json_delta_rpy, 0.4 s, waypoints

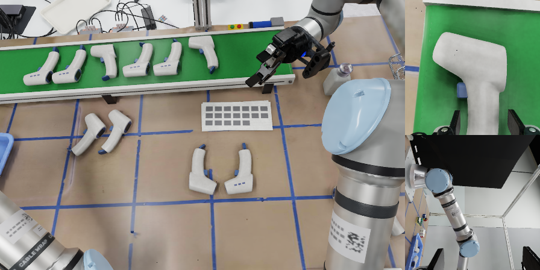R 546 -114 318, -65 75 14, 2 -16 99, 88. L 749 905 111, 17 2 -98, 10 -99 0, 56. Camera 178 -13 815, 40 4 -91, -3 -100 -5

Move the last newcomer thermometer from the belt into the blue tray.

{"right": {"position": {"x": -0.3, "y": -0.1, "z": 0.5}, "rotation": {"roll": -0.2, "pitch": 0.1, "yaw": 0.3}}, "left": {"position": {"x": 0.0, "y": 0.0, "z": -14.6}, "rotation": {"roll": -0.1, "pitch": -0.2, "yaw": 0.0}}}
